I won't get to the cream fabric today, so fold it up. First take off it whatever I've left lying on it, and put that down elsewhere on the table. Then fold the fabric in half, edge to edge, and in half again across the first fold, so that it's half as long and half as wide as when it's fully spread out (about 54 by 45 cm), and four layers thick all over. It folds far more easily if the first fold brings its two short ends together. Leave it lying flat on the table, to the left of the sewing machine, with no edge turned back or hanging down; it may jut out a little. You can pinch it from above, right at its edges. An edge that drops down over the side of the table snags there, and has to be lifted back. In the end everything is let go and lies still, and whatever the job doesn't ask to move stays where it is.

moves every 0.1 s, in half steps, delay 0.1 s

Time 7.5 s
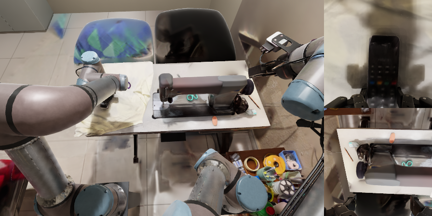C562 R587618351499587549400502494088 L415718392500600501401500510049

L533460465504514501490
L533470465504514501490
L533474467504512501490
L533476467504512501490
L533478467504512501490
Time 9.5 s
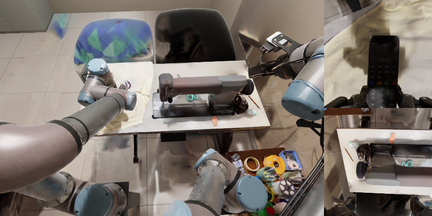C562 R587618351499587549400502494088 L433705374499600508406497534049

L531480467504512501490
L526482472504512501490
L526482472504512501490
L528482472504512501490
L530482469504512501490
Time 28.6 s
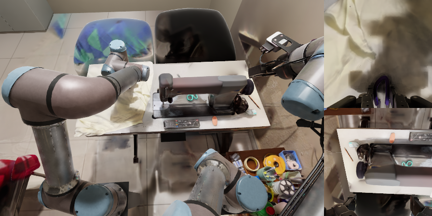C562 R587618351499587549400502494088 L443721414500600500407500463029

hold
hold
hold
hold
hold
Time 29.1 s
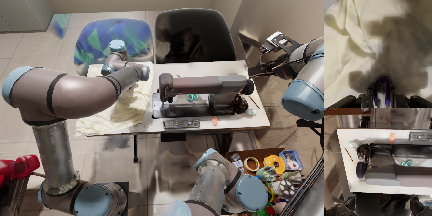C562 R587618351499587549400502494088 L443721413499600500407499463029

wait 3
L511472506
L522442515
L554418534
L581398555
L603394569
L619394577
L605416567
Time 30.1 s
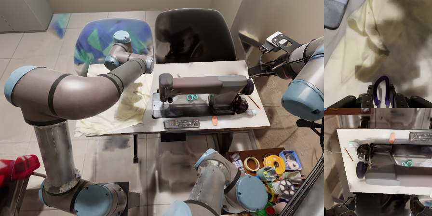C562 R587618351499587549400502494088 L452710419499600499407499463029

L589442553
L571460540
L557474532
L551480529
L549484527
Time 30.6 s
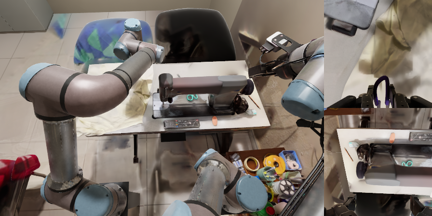C562 R587618351499587549400502494087 L464702427499600499407499463029

L546484525
L540486522
L539492520
L541500520
L543504520
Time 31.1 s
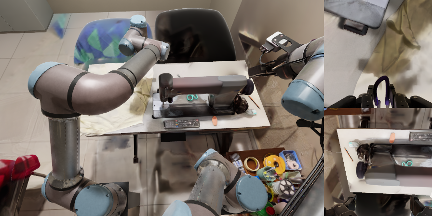C562 R587618351499587549400502494087 L470700430499600499407499463029

L546508521
L546510521
L546510521
L546512521
L543510520
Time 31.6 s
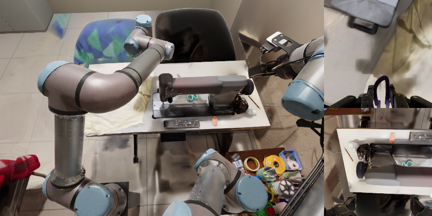C562 R587618351499587549400502494087 L477702433499600499407499463029

L543512518
L543514518
L543518518
L543520518
L543520518
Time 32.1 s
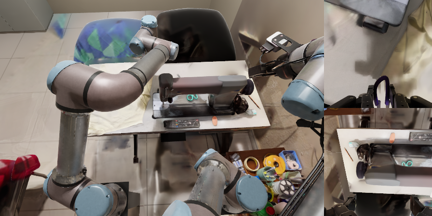C562 R587618351499587549400502494087 L483704436499600499407499463029

L543520518
L543520518
L543520518
L543520518
L543520518
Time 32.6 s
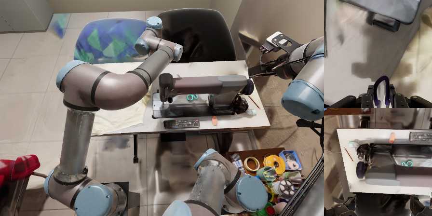C562 R587618351499587549400502494087 L489708438499600499407499463029

L543520518
L543522518
L543522518
L543522518
L543522518
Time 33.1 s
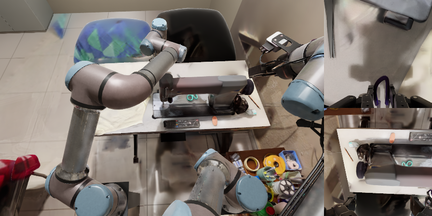C562 R587618351499587549400502494087 L495711441499600499407499463029

L543520518
L539524516
L534530513
L530534512
L528538510
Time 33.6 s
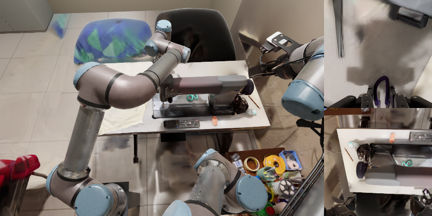C562 R587618351499587549400502494087 L500716443499600499407499463029

L528538512
L522528509500500500517
L515518508500500500517
L511510504500500500517
L507504503502500500517
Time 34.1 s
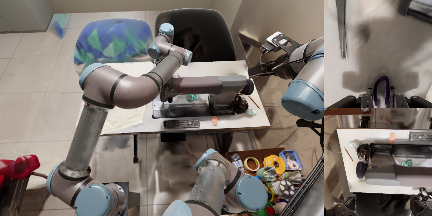C562 R587618351499587549400502494087 L503721444499600499407499463029

L504500501502500500517
L502498502
hold
hold
L500496500
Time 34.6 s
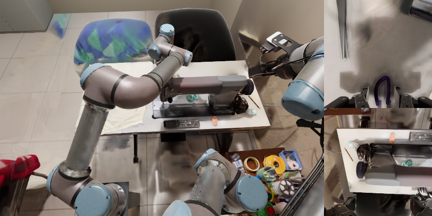C562 R587618351499587549400502494087 L504722444499600500407499463046

L500494500
L500494500
L500496500
hold
L498478500
L494456499
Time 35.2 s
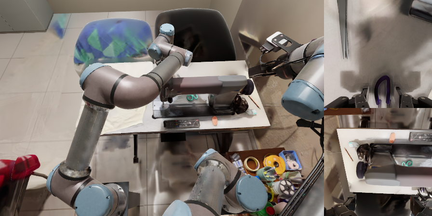C562 R587618351499587549400502494087 L504721444499600500407499463046

L467434499
L443416498
L431416498
L425422497
L443446496
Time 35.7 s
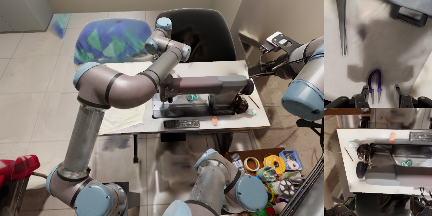C562 R587618351499587549400502494087 L499711444499600500407499463046

L459466498
L477482497
L488494498
L494498499
hold
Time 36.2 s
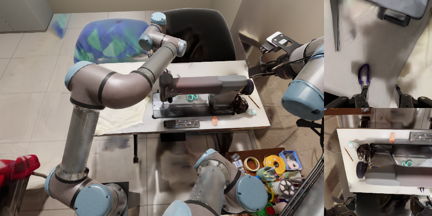C562 R587618351499587549400502494087 L493705444499600500407499463046

L502504500
L504504501
L504504501
L504504501
L504504501
L504504501
L502504502
hold
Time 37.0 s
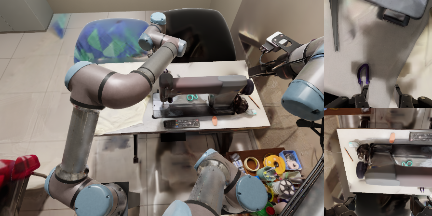C562 R587618351499587549400502494087 L493706444499600500407499463046

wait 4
L497496496
L490492487500494500500
L480484475500486500500
L467474456500476500500
L452464438500464500500
L437460416500454500500
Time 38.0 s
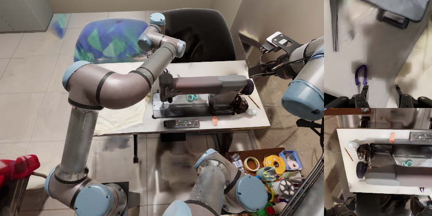C562 R587618351499587549400502494087 L491705441499600500409499459046

L423456394500444500500
L412456372500436500500
L401456351502430500500
L392462330502424500500
L384468309502420500500
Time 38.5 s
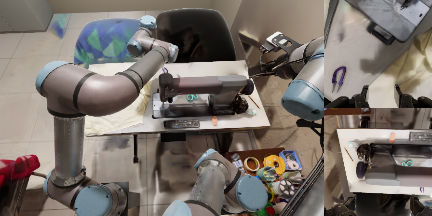C562 R587618351499587549400502494087 L481700428499600500422499437046

L378478292502416498500
L376488278500414498500
L374500266500412498500
L404504318500434500500
L405514314500434500500
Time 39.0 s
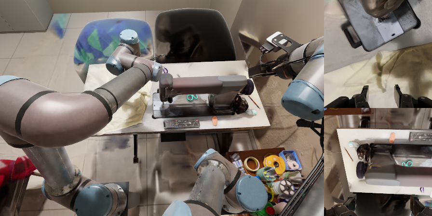C562 R587618351499587549400502494087 L462696395499600500459500409046

L407524310500434500500
L400534295500430500500
L399542285500428500500
L401550286500430500500
L409554297502434500500
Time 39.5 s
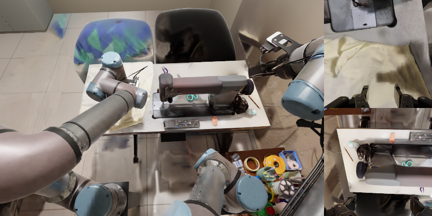C562 R587618351499587549400502494087 L447699366499600500494500400046

L420554316502440500500
L433550340502448500500
L446544371500458500500
L462534407500470500500
L475522439500482500500
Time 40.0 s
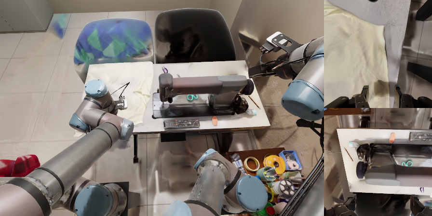C562 R587618351499587549400502494087 L436707340500600500523500403046

L485512466500490498500
L493506481
L497504490
L499502494
hold
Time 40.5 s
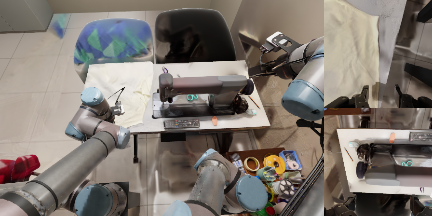C562 R587618351499587549400502494087 L433709334500600500529500404046

hold
hold
hold
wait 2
L499508504500500502490
L497516509500500502490
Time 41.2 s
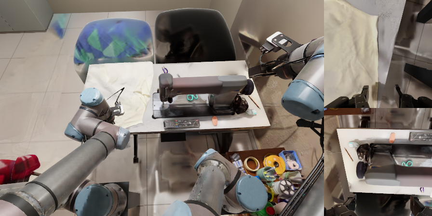C562 R587618351499587549400502494087 L433709334500600500529500404046

L496522511500500502490
L496526511
L494528511500502500495
L494526511
L496524511
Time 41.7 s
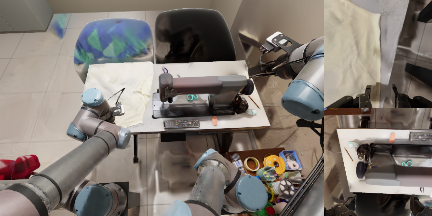C562 R587618351499587549400502494087 L433712335500600500529500404036

L497520507
L499518504
L498518502
L498516502
L500516500
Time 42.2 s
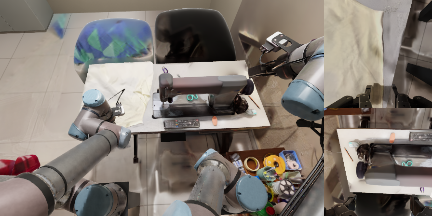C562 R587618351499587549400502494087 L432715336500600500529500404036

L500516500
L500514500
L500514500
L500512500
L500512500
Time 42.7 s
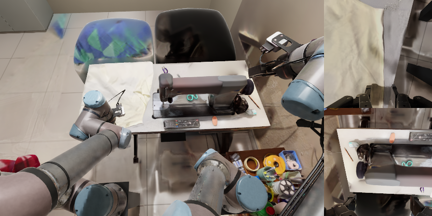C562 R587618351499587549400502494087 L432717336500600500529500404036

L500510500
L500510500
L500510500
L500510500
L500510500
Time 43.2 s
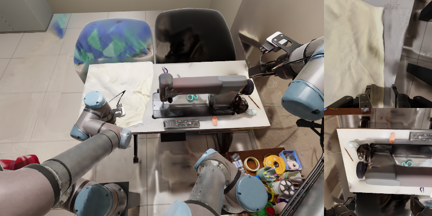C562 R587618351499587549400502494087 L432718337500600500529500404036

L500510500
L500510498
L500510498
L500508498
L500506500500500500464
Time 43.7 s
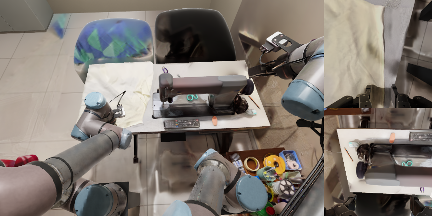C562 R587618351499587549400502494087 L432720336500600500529500404036

L500504500500500500464
L500504500500500500464
hold
L500502500498500500473
L500500500498500500489
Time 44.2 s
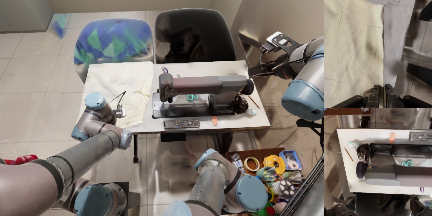C562 R587618351499587549400502494087 L432720336500600500529500404010

L500500500500500500492
L500498500500500500492
L500498502500500500492
hold
hold
hold
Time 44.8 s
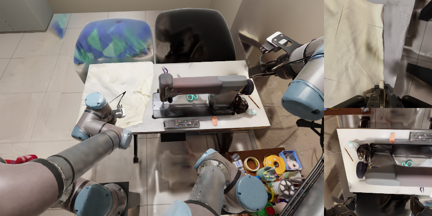C562 R587618351499587549400502494087 L432720336500600500529500404009

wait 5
L500464500499500504492
L500428500499500508492
L499382508496502513492
L500348516496504517492
L499326535495506519492
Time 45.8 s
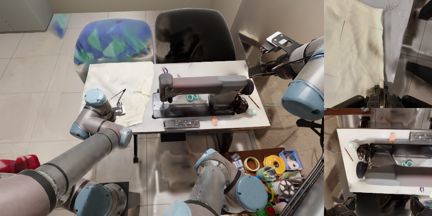C562 R587618351499587549400502494087 L432713337497600499529500404009

L498360529496504515492
L498356541494506517492
L495358561496508517492
L494352584494510517492
L494350608496514517492
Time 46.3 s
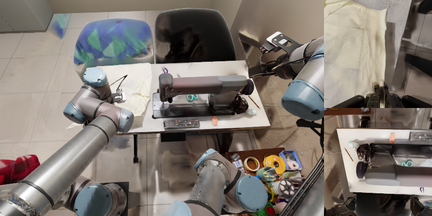C562 R587618351499587549400502494087 L432690343489599497526500403009

L495386590496512513492
L493390600496514513492
L493398616498516512492
L492398637498518512492
L492418625498516510492
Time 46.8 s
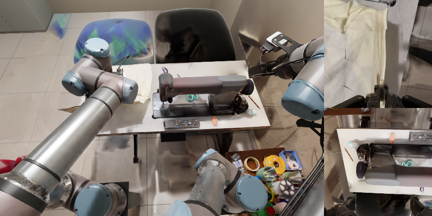C562 R587618351499587549400502494087 L432672358481598497519500402009

L493440604499514506492
L494462582499510504492
L495476563498508502492
L496482555498508502492
L496486551498506502492
